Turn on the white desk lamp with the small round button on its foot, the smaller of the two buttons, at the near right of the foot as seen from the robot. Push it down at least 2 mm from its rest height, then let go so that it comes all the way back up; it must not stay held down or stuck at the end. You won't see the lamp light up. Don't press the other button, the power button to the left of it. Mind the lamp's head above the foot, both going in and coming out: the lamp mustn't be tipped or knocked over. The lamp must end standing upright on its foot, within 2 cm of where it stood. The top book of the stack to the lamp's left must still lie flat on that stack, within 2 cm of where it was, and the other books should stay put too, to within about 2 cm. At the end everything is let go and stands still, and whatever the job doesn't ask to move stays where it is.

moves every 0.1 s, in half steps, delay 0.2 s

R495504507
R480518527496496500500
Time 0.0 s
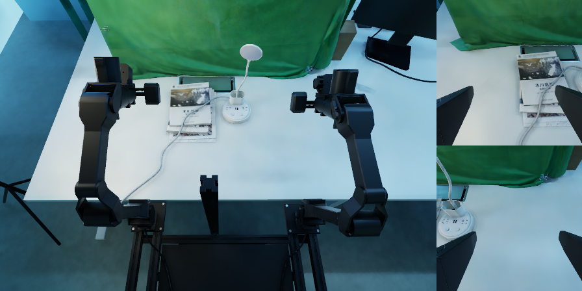C563 R579654374498565576600501501087 L434644376500566575600501499086

R459538552489490500500
R437560574485486500500
R415580586483482499500
R396600589483480499500
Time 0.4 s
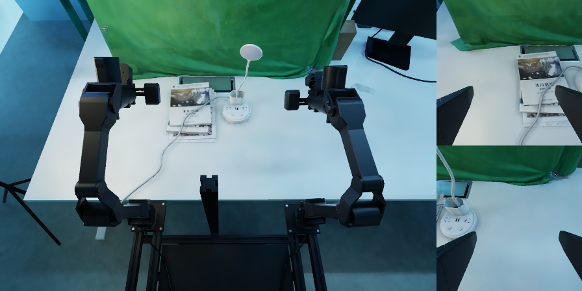C563 R572661383494570571600501508087 L434645376500566575600501499086

R381618583482478497500
R374628569481478494500
R375634552481478494500
R382630534483482493500
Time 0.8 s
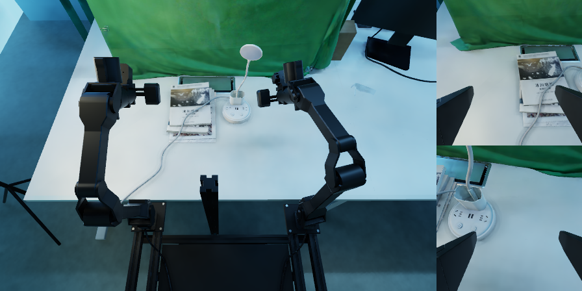C563 R549684399486579560597501523087 L434645376500566575600501499086

R397616518487484495500
R423592507489488495500
R458554502494494498500
R482520501
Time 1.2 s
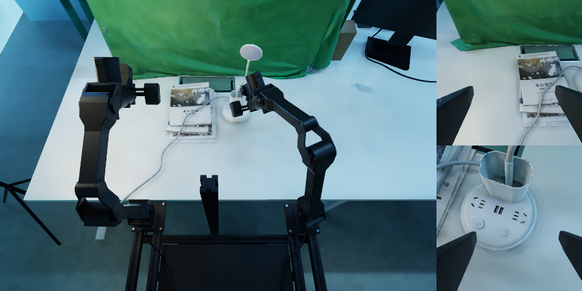C563 R529708403483586549594499534087 L434645376500566575600501499086

R496502500
hold
hold
hold
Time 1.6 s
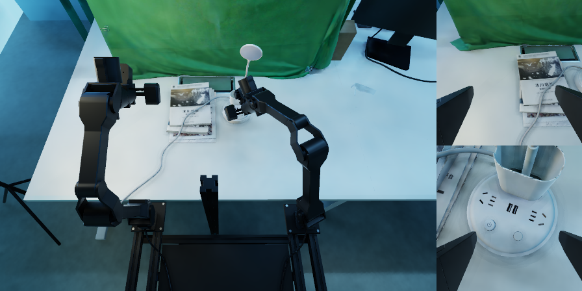C563 R526711403483586548594500535087 L434645376500566575600501499086

hold
R501502503500500500460
R500506504500500500460
R500508504500500500460
R498508504500500500460
R500508504500500500472
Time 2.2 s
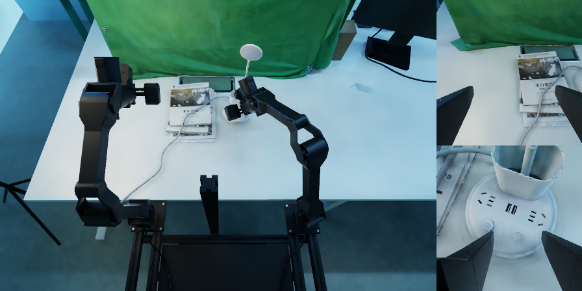C563 R527712404483586548594500534029 L434645376500566575600501499086

R500508504500500500486
R500506504
R499506502
R499508502
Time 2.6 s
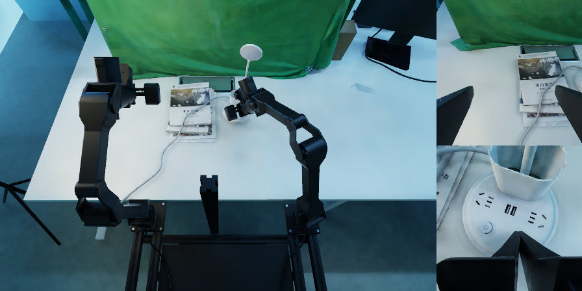C563 R527713404483586548594500534000 L434645376500566575600501499086

R501510503
R502512501
R500512500
R500510500
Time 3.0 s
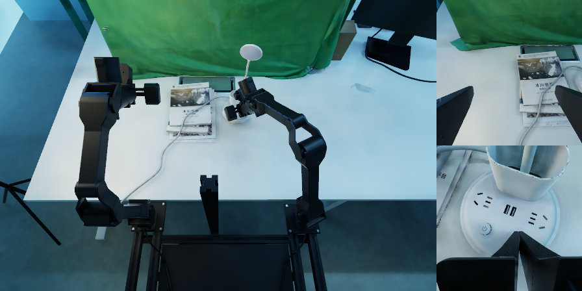C563 R527714405483586548594500534000 L434645376500566575600501499086

R500508500
R500508500
R500508500
R500510500
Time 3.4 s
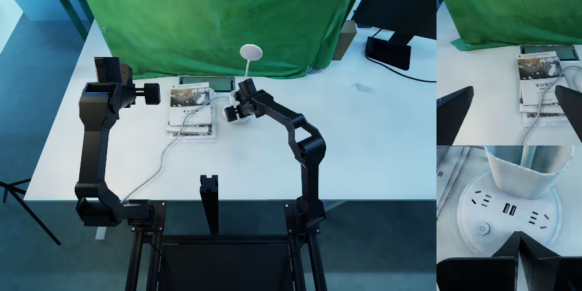C563 R527716405483586548594500534000 L434645376500566575600501499086

R500510500
R500510500
R500510500
R500512500
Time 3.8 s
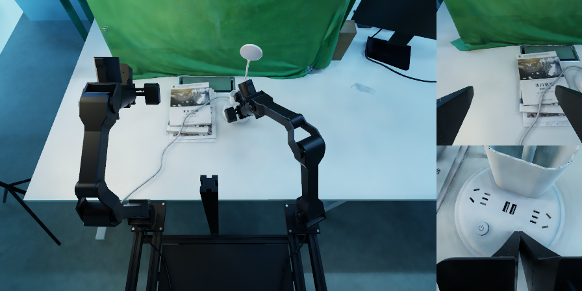C563 R527718405483586549594500534000 L434645376500566575600501499086

R501512498
R500500500
R500500500
hold
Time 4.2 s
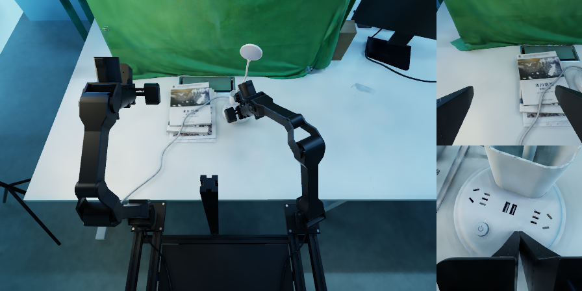C563 R527718405483585549594500534000 L434645376500566575600501499086

hold
R501504498
R501486498500500500540
R501466498502500501540
R505440487502500501540
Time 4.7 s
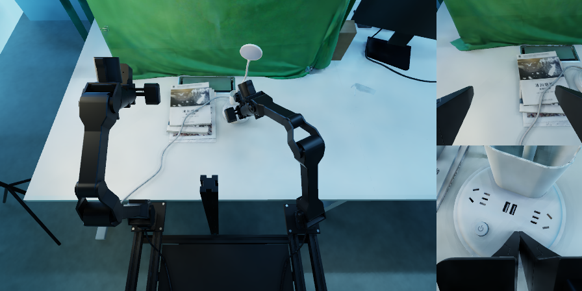C563 R527718405483586548594500534009 L434645376500566575600501499086

R509424473502500501540
R515414454500500500538
R519408443500500500525
R524410436
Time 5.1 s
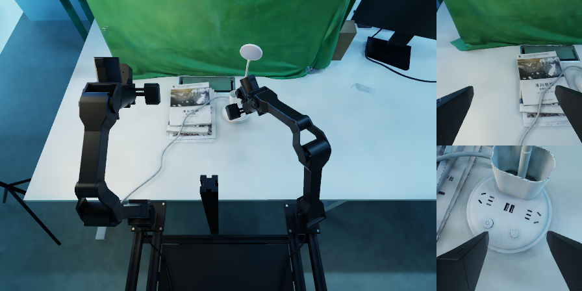C563 R528706402483585549594500534072 L434645376500566575600501499086

R525414435
R520430446
R516446457
R507474479
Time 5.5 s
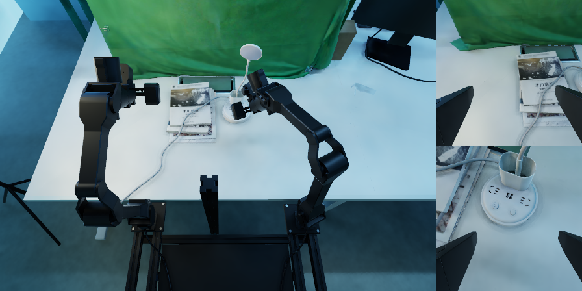C563 R533687388482585549594500534086 L434645376500566575600501499086

R502488494
hold
hold
hold
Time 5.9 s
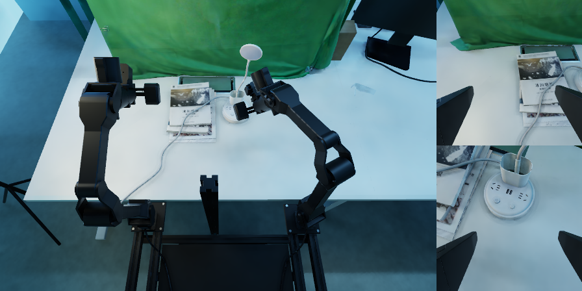C563 R534684386482585549594500534086 L434645376500566575600501499086

hold
hold
hold
hold
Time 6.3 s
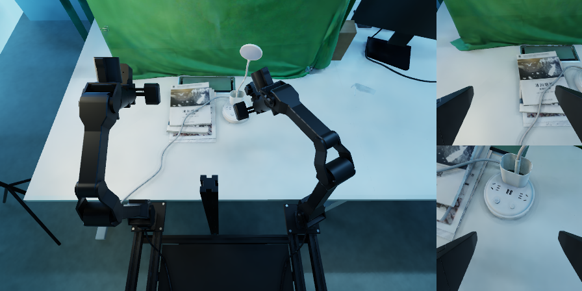C563 R534684386482585549594500534086 L434645376500566575600501499086

hold
hold
hold
hold
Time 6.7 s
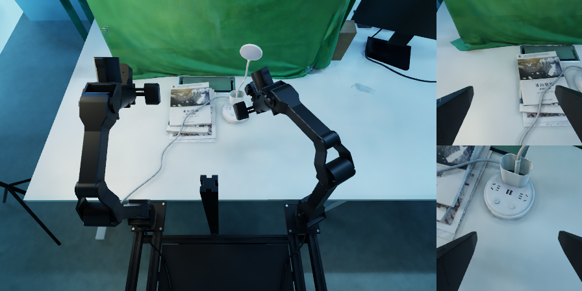C563 R534684386482585549594500534086 L434645376500566575600501499086

hold
hold
hold
hold
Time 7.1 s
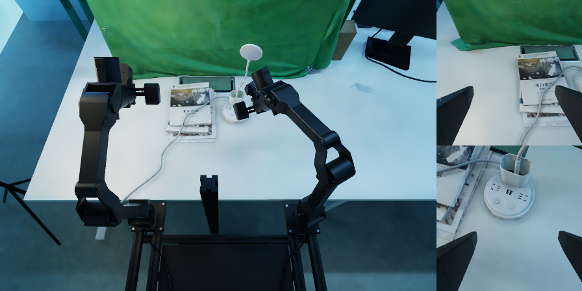C563 R534683386482585549594500534086 L434645376500566575600501499086

done
